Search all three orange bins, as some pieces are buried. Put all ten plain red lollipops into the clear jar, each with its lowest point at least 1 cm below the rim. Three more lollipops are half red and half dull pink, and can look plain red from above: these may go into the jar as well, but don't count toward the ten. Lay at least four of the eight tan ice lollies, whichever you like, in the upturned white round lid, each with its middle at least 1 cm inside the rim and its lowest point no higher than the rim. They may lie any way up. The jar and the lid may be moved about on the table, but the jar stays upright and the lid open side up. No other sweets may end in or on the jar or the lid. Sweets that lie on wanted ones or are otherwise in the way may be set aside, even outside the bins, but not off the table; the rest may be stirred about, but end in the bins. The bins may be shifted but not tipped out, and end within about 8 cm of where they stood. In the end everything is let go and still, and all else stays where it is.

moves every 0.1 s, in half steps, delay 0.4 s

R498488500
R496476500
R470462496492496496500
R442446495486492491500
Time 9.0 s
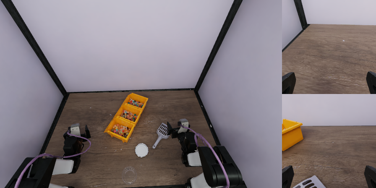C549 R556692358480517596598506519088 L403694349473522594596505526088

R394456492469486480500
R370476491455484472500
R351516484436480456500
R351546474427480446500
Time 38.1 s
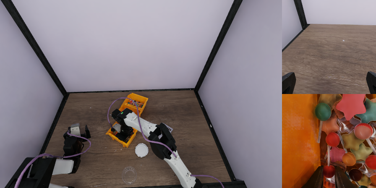C549 R474715333487597478550526583013 L403694349473522594596505526088

R504508500
R504508500
R504500502
R504492504500500500500
R506470506
R505450512502500502500
R507418518504500506500
R511392523507498510500
R521374525509498513500
R529362526513498517500
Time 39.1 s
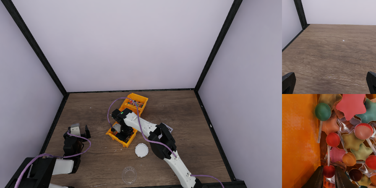C549 R474714333487597477550526583013 L403694349473522594596505526088

R529366524513498517500
R523368517515498519500
R516390493517490515500
R516414469515484511500
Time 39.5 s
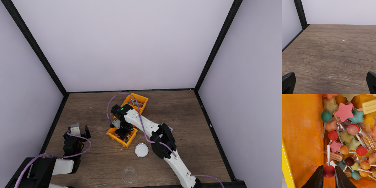C549 R475704336485597480550525583013 L403694349473522594596505526088

R520436421520472503500
R522452389526460497500
R518458355532444496500
R512456348540434498500
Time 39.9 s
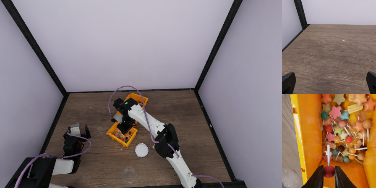C549 R477694337481597483549524584013 L403694349473522594596505526088

R512462352540434500500
R518474361536440500500
R517486381530454502500
R516496397524468503500
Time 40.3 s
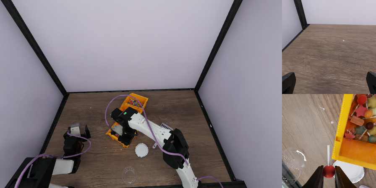C549 R482692314492599486529516594013 L403694349473522594596505526088

R510496432518484507500
R504492456514496509500
R497484488509504513500
R496480502507506512500
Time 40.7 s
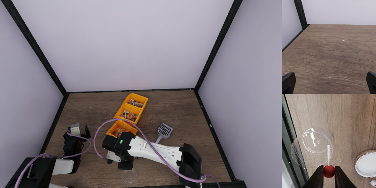C549 R485692289500600496499504600013 L403694349473522594596505526088

R497478510507506510500
R499476510505504510500
R502476508505502510500
R502476508505502510500
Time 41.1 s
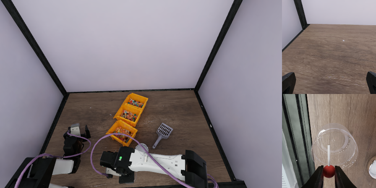C549 R486694283500600499496501600013 L403694349473522594596505526088

R502476506505502510500
R502476508506502508500
R502476508506502508500
R502474508506502508500
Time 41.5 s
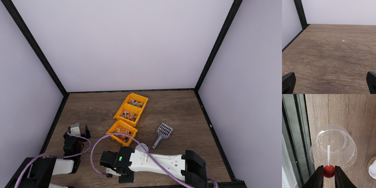C549 R485694283500600499497501600013 L403694349473522594596505526088

R502476508506502508500
R502476508506502508500
R502476508506502508500
R502476506506502508500
R502476506506502508500
R502476506504500508500
R502482504504500506500
R502484504502500506500
R502484504502500506500
R502484504502500506500
